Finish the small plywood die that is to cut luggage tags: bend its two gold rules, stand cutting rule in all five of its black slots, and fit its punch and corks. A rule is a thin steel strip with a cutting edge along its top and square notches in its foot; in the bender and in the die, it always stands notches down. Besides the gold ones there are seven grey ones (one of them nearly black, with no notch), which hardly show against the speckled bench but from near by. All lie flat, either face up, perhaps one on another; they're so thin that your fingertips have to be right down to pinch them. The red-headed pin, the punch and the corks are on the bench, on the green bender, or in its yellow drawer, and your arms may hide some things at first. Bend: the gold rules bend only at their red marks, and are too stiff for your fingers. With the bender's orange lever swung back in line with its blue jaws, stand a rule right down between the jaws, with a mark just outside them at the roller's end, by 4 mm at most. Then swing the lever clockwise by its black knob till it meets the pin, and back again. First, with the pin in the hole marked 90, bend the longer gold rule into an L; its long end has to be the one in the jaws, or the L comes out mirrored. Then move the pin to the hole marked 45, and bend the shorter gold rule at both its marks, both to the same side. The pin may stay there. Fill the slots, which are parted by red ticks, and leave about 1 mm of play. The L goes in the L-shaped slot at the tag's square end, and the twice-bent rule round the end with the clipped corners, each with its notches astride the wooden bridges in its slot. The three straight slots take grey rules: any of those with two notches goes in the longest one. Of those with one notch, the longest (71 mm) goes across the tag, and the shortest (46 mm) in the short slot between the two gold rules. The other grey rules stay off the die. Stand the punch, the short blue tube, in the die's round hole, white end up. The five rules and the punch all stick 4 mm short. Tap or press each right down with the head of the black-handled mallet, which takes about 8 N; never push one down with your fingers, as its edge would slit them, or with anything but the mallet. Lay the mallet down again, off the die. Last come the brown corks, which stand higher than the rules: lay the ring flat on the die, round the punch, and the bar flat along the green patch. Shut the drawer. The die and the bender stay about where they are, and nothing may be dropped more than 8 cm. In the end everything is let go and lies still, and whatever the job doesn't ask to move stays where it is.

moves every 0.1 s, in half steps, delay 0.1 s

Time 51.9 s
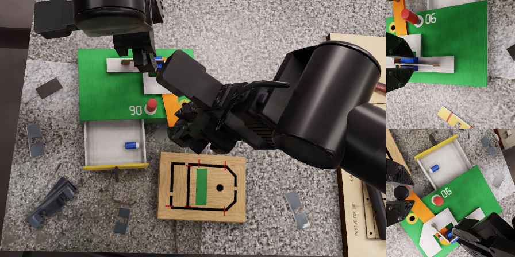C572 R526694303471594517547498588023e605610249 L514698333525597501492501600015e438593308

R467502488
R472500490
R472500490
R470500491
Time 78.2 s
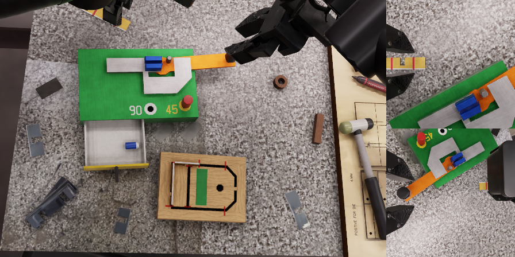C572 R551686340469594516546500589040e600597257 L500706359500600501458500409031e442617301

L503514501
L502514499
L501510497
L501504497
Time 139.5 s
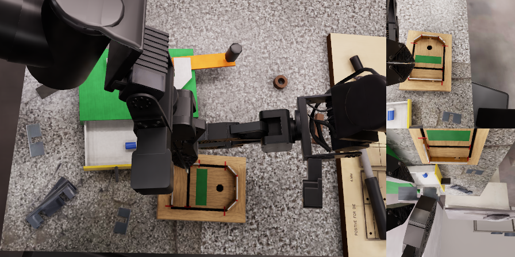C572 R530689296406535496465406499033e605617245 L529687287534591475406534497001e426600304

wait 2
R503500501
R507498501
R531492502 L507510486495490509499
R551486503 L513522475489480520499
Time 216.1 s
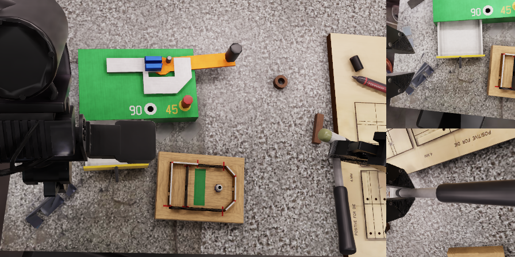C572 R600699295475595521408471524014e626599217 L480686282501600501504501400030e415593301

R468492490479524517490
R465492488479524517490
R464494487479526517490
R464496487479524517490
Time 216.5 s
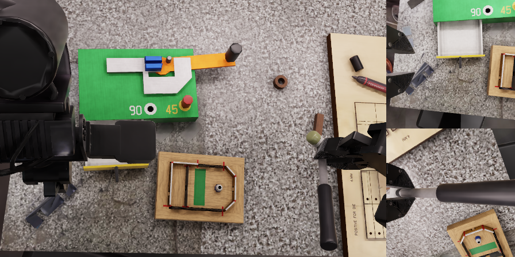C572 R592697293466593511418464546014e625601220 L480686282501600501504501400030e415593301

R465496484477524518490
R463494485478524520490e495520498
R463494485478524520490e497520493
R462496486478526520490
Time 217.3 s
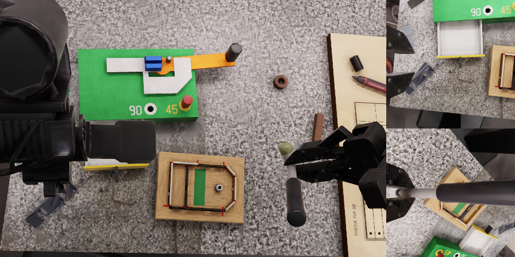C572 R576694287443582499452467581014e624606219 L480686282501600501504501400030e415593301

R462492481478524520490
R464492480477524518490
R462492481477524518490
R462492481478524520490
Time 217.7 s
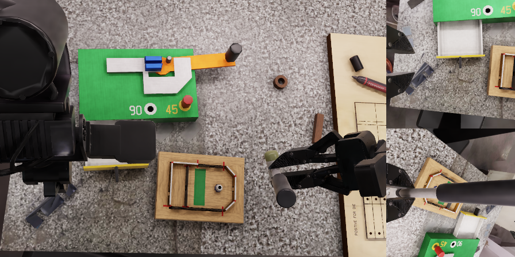C572 R568692284432573498472476593014e625607216 L480686282501600501504501400030e415593301

R462492481478524520490
R463492483477524518490
R461492484479524517490
R476494488487514512490
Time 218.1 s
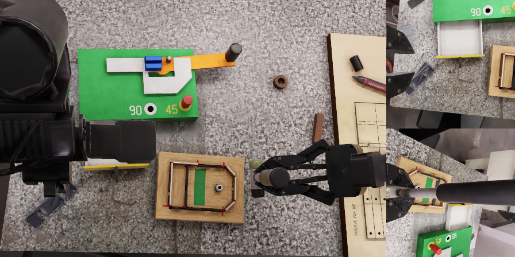C572 R560691281422563500492489599014e625608212 L480686282501600501504501400030e415593301

R482498488489510511490
R480496493487514512490
R479500491489514509490e499510481
R489504494495506504490e499512487
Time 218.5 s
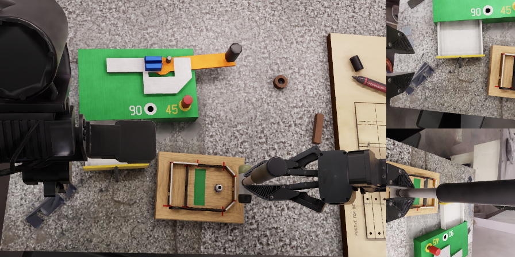C572 R556691279418557502502498600014e625608210 L480686282501600501504501400030e415593301

R495508498
R498512501501502502490
R497512503
R496512502
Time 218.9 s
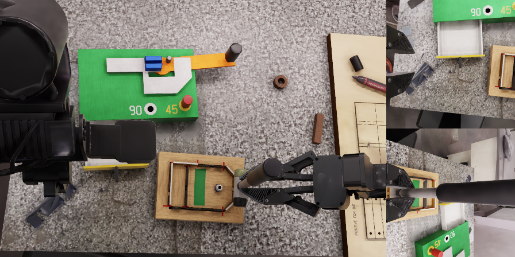C572 R555693278417556503504500600014e625610209 L480686282501600501504501400030e415593301

R496508502
hold
hold
R499498503
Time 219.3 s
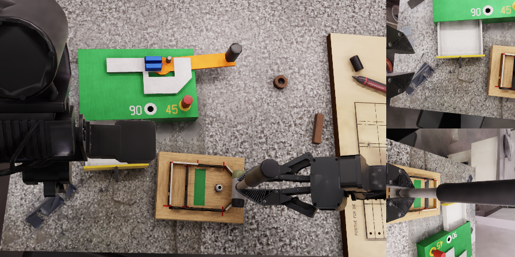C572 R555695278417556503504500600014e624612210 L480686282501600501504501400030e415593301

R499498503
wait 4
R499506503499500503490
R499512503
R501518497
R502518495
R505522487
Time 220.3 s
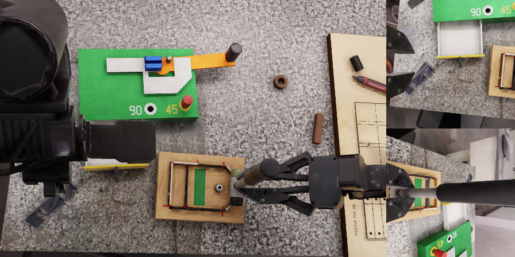C572 R555697279416554504504500600014e624613211 L480686282501600501504501400030e415593301

R507526480
R507522480
R506522482
R501500493494500496490
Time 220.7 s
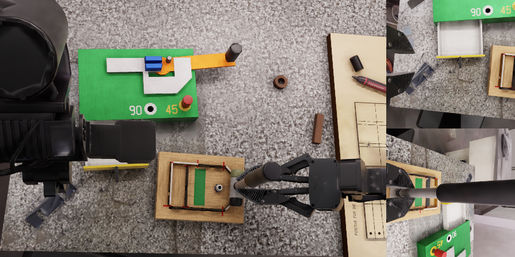C572 R555697279415553505504498600014e623614211 L480686282501600501504501400030e415593301

R499476503494500496490
R477478523
R457486548
R458494539
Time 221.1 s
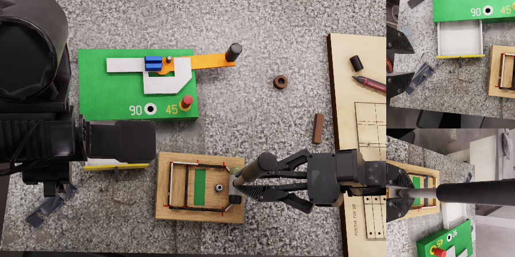C572 R552696281417555503505501600014e623613212 L480686282501600501504501400030e415593301

R462496535
R465500540
R473502529
R492508512e491516504
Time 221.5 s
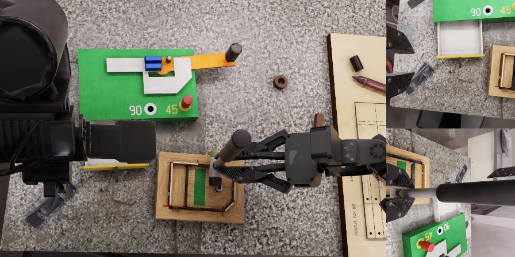C572 R544696288416555503504501600014e621616218 L480686282501600501504501400030e415593301

R504516500e493516494
R501518493
R504520488
R508526482
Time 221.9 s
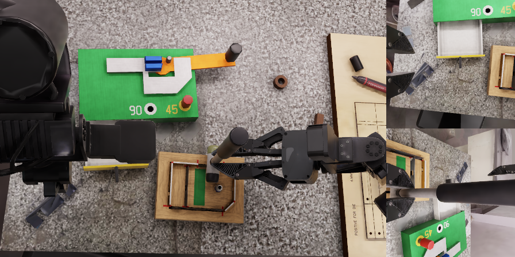C572 R544697289416554504505499600014e619618218 L480686282500600501504501400030e415593301

R506524482
R505518487
R502494495
R498472505
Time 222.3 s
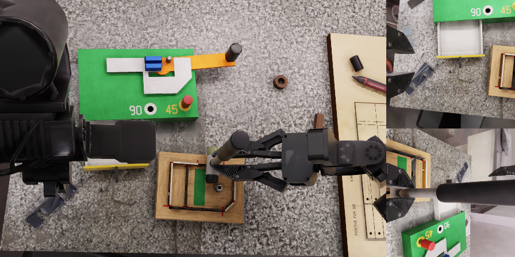C572 R544698289416554505505499600014e619619218 L480686282500600501504501400030e415593301

R469474498
R441484494
R437496483
R436498481
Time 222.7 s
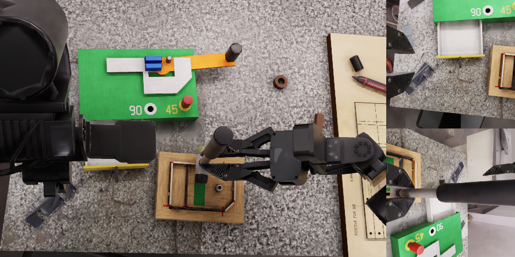C572 R537695288417555504505500600014e620617218 L480686282500600501504501400030e415593301

R433500480
R440500481e492518497
R469504489e492516497
R490508496
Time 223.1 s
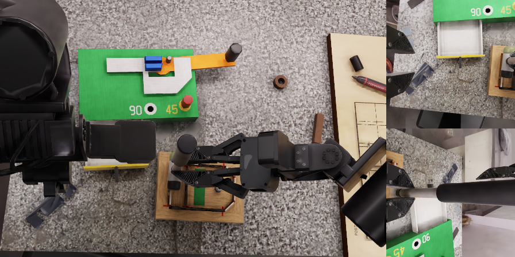C572 R526696285417555504505501600014e619619219 L480686282500600501504501400030e415593301

R501516497
R502518495
R509522490
R514530486
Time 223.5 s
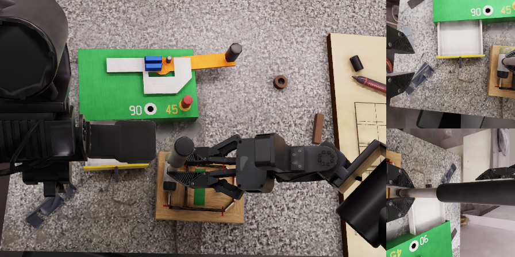C572 R525697285416554504504499600014e618621219 L480686282500600501504501400030e415593301

R514526486
R510522487
R504500494
R498478501
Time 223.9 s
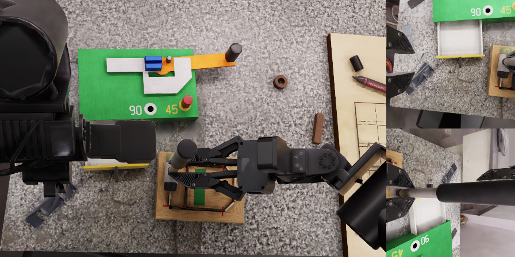C572 R526697285415553504505499600014e618621218 L480686282500600501504501400030e415593301

R499480503
R500486504
hold
hold
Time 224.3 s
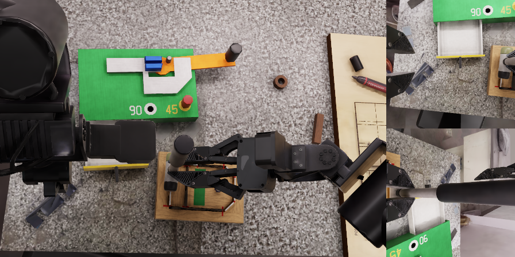C572 R525695285416555504505501600014e619619218 L480686282500600501504501400030e415593301

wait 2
R519498477
R537498452
R543504446
R539504443
R539502438
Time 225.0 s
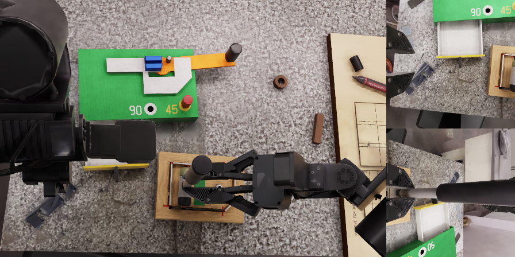C572 R532695277416555504505500600014e622616211 L480686282500600501504501400030e415593301

R533504450
R515510474
R501514493
R502520495
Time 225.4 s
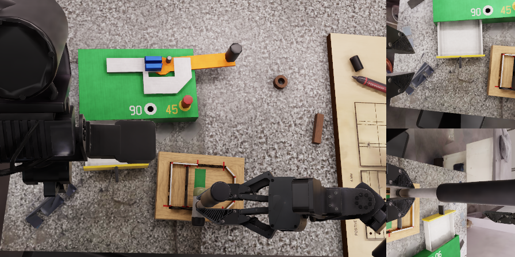C572 R537695270417555504505500600014e624613205 L480686282500600501504501400030e415593301

R501522491
R505522487
R509528481
R510526483
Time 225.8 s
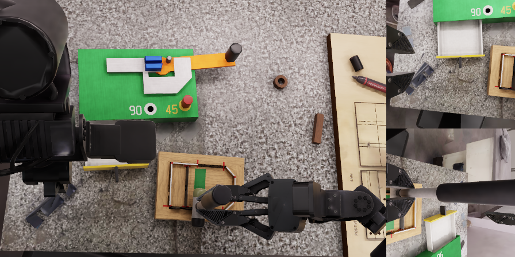C572 R538697270416554504504499600014e624614206 L480686282500600501504501400030e415593301

R509522485
R500496496
R492474506
R481476532
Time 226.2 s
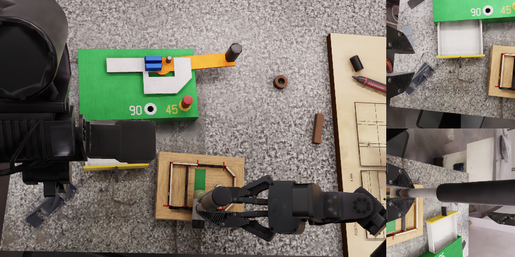C572 R538697269416555504505501600014e624615206 L480686282500600501504501400030e415593301

R473486561e485526532
R470496569e477536540
R480506541
R492514512
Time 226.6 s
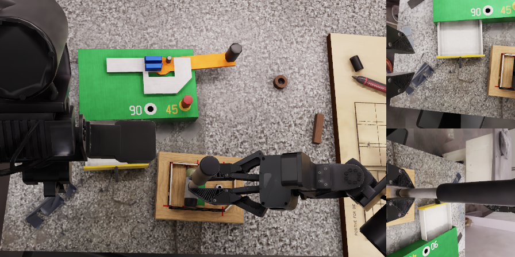C572 R533695279417555504504500600014e622617211 L480686282500600501504501400030e415593301

R500520496
R501520493
R504522488
R510528483
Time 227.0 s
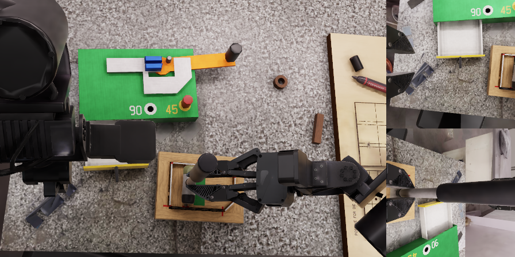C572 R533697280416554504504500600014e621619212 L480686282500600501504501400030e415593301

R510526483
R507522486
R498498496
R493476503
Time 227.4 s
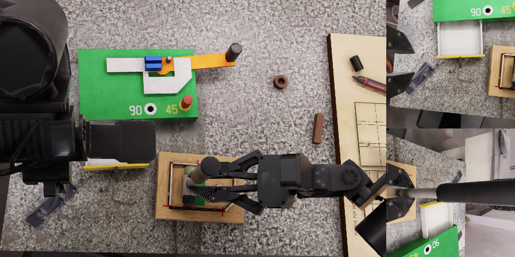C572 R534698280416554505505499600014e621619211 L480686282500600501504501400030e415593301

R522478502
R557486502
R559504502
R552506500
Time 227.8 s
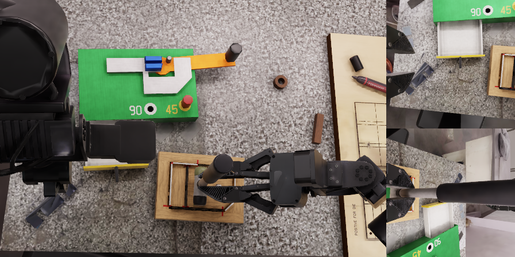C572 R539695279416555503504501600014e622617210 L480686282500600501504501400030e415593301

R551504498
R539512501
R515514500
R500516496
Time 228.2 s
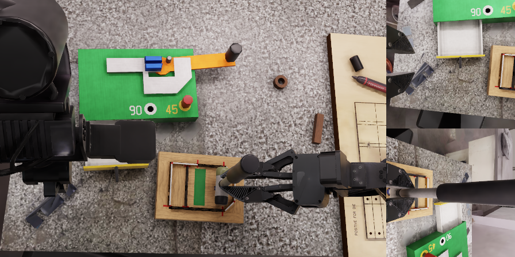C572 R548696279417555504505500600014e623616209 L480686282500600501504501400030e415593301

R499520492e493516494
R503522486e494516490
R506528478
R507526480
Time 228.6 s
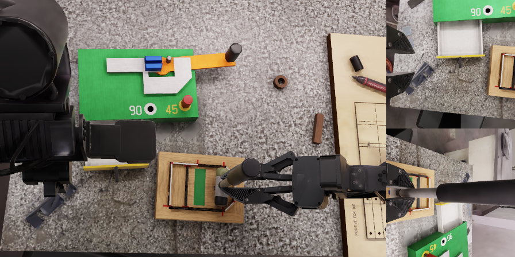C572 R548697279416554505505499600014e622618208 L480686282500600501504501400030e415593301

R506522482
R500500494
R493476503
R494478502
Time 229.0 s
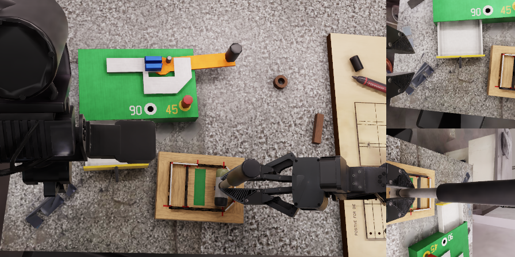C572 R548697279416555504505500600014e622618208 L480686282500600501504501400030e415593301

R496486506
hold
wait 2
R500494500
R501486502
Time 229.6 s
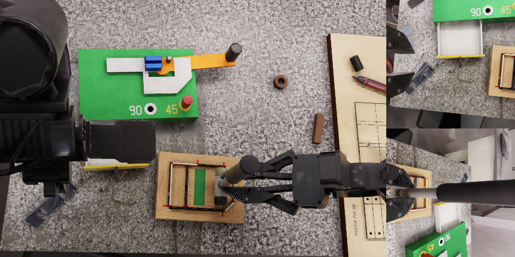C572 R547695279416555503504501600014e623617208 L480686282500600501504501400030e415593301

R518484506508492494490
R533486512516482487490
R546488518521478483490
R548488521523478482490
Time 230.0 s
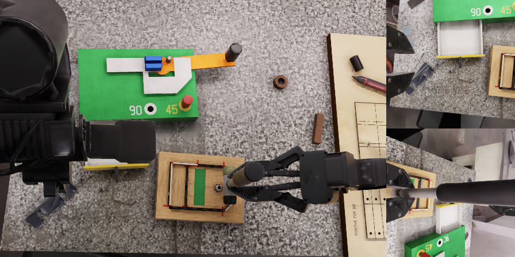C572 R551692280420560500495494600014e623615208 L480686282500600501504501400030e415593301

R548490521523478482490
R546490522525476481490
R546490522525476481490
R546488522523476482490
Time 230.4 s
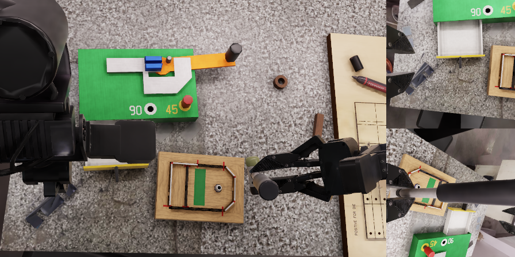C572 R561691283429571497476479595014e624612211 L480686282500600501504501400030e415593301

R548490521523478482490
R546492522523478482490
R547494520523476482490
R545494520523476482490
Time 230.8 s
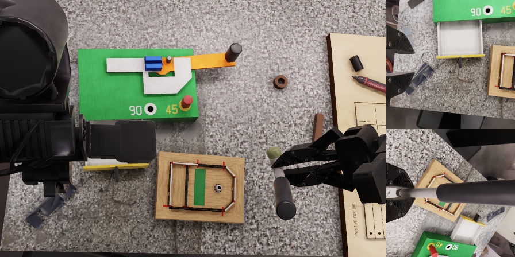C572 R571689285440580498456469584014e624611213 L480686282500600501504501400030e415593301

R546494522523476482490
R544496523523476482490e496504510
R544496523523478482490e496504510
R543498519522478485490
